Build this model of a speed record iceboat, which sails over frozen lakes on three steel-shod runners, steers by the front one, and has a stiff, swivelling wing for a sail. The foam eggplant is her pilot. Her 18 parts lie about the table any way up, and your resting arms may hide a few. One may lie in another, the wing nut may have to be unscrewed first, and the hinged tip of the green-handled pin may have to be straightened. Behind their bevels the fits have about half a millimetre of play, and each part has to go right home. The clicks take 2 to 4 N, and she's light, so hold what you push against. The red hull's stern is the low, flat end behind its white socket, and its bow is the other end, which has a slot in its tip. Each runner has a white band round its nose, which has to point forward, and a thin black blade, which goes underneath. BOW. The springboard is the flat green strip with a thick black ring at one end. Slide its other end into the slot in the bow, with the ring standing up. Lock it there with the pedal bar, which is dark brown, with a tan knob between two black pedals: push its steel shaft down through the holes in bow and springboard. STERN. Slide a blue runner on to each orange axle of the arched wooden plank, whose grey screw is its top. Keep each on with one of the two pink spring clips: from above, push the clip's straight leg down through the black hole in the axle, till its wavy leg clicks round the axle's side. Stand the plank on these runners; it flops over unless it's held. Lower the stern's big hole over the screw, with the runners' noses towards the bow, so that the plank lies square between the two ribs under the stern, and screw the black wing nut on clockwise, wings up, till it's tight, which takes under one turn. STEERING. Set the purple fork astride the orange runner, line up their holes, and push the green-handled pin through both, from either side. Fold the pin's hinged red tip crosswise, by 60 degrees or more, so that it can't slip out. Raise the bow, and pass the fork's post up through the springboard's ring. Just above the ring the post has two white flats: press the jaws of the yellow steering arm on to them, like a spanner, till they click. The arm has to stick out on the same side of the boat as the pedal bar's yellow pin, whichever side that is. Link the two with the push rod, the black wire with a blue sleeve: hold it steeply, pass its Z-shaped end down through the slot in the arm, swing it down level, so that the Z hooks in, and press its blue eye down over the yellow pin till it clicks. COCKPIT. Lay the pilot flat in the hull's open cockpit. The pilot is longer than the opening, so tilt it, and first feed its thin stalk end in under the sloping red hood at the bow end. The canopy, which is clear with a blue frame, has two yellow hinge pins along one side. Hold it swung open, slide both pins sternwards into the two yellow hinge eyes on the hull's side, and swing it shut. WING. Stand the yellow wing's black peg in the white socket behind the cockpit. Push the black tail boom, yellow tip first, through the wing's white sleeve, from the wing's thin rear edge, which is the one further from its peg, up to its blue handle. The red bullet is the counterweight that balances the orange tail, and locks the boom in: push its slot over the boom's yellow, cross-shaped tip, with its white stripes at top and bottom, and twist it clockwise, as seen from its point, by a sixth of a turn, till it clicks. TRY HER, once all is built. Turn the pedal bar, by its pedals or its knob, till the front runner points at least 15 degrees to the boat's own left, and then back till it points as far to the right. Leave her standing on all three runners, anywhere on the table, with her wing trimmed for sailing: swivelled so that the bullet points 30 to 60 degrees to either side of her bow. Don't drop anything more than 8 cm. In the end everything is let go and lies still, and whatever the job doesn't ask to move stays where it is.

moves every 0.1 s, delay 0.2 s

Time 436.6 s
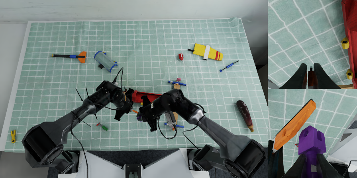C569 R505691290456589491526503403011 L497702299530595496544490589006

R502506501 L506514491498504502495
R501505502 L504514491498504502495
R501504502 L503514490497504502495
R501504502 L503514489497504502495
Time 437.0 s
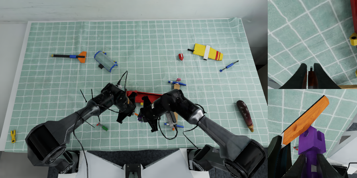C569 R506692289457590490526502403011 L499704298529595494547491588006

R501503503 L503515489497504502496
R500502503 L502513490497504503495
R499500504 L500511491497504503496
R498500503 L499510491497504503496
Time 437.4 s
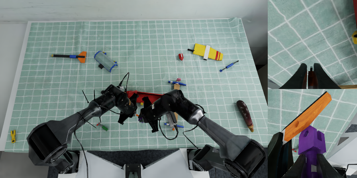C569 R507693289457590490526502404011 L501706297530595494548490587006

L498508493497503502496
R499501498 L499507494498502502496
R500501498 L499506495498502502495
R500501498 L499505496498501502496
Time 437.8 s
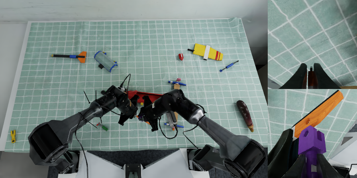C569 R506693290456590492525503403011 L501707296529595492550492586006

L499503498
hold
hold
hold
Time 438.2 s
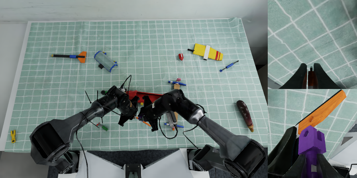C569 R506693290456590492525503403011 L500709295527596490551494586006

hold
R499503499
R498506500499500500490
R498505500
R499504500
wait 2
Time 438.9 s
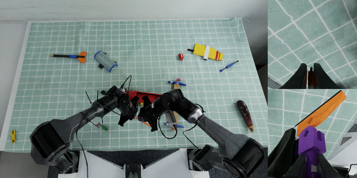C569 R506694290457590490525502403011 L500709294527596490551494586006

hold
hold
hold
hold
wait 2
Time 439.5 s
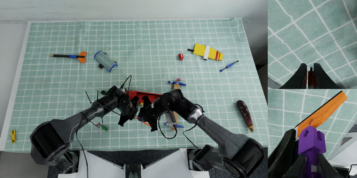C569 R506694290456589490525502403011 L500709294527596490551494586006

R499501500500500500507
R499502500
R499505500
R500507500
R500508500
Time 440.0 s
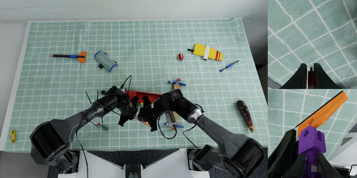C569 R506695290456589490525502403012 L500709294527596490551494586006

R500508500
R500505501
R500503501
hold
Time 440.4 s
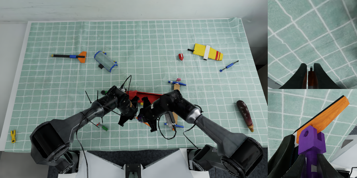C569 R506698290456590490525502403012 L500709294527596490551494586006

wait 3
R500503500
R500506500
R500505500
R500506500
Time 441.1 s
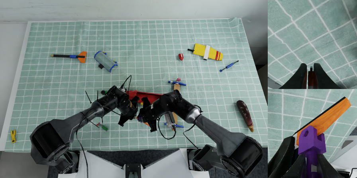C569 R506699290456589490525502403012 L500709294527596490551494586006

R500507500
R500506500
R500503500
hold
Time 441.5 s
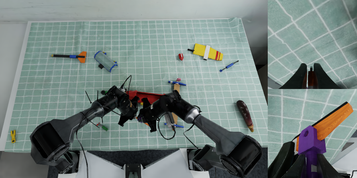C569 R506701290456589490525502403012 L500709294527596490551495586006

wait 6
R500500500
R500500500500500500517
R500500500500500500517
R500500500500500500509
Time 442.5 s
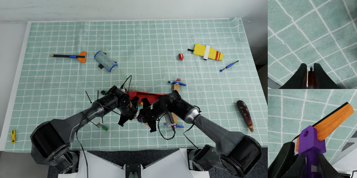C569 R506701290456589490525502403019 L500709294527596490551495586006

hold
R499498500
R499498500
R499498501
R500498501
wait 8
R502494501 L490503506500496501496
R504489501 L481506512499491502496
R507483502501499500500 L469509517498487503496
R511480502501498499500 L461511520497484504495
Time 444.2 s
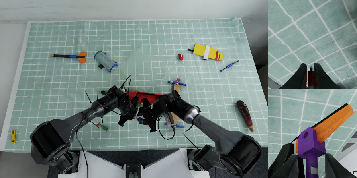C569 R506701290456589490525502403028 L500709295527596490550495586006

R512480502501497498500 L461511519497484503496
R508486502503493498500 L461508519497483502496
R504492502504490498500 L460505519497483500496
R502495502506487499500 L460503518497483499496
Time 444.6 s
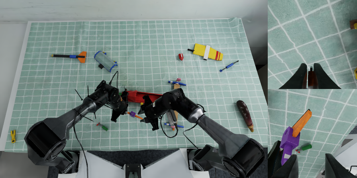C569 R507694291456589491528504404028 L488711301526596492536498593006

R499498502506486499500 L460500518497484497496
R498500502506485498500 L461497517498486496496
R496502502506485498500 L460495517498486495496
R498504500504488497500 L472497510499491497496
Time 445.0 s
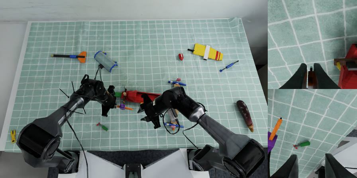C569 R506691293456589492540512409028 L474710310530595496514500599006

R498505500504488497500 L472496508499491497496
R497505500504487497500 L469494508500491496496
R496505501505486498500 L463491511500489495495
R497504500504489498500 L472494507500492496495
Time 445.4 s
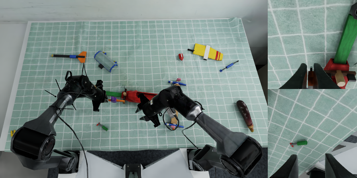C569 R504691293457590491552516416028 L464707316535594502501497600006

R497505500504488498500 L471497505500491498496
R495505501505487498500 L467498505501489499496
R494506501506485498500 L460499506501487500495
R496505501504489498500 L472501503500491500496
